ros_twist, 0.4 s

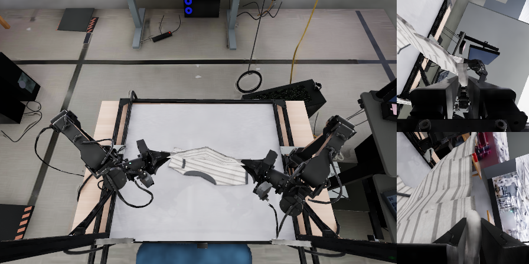R -102 -138 362, 52 83 -22, 38 0 92, 12. L -81 130 365, 42 -88 -23, 39 -5 92, 12. Camera -295 19 1035, 42 0 -91, 1 -100 0

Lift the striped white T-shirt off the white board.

right_twist: {linear: {x: -0.060, y: -0.002, z: 0.215}, angular: {x: -0.02, y: -0.22, z: 0.08}}
right_gripper: {position: 0.000}
left_twist: {linear: {x: -0.083, y: 0.018, z: 0.217}, angular: {x: -0.02, y: -0.23, z: 0.06}}
left_gripper: {position: 0.000}
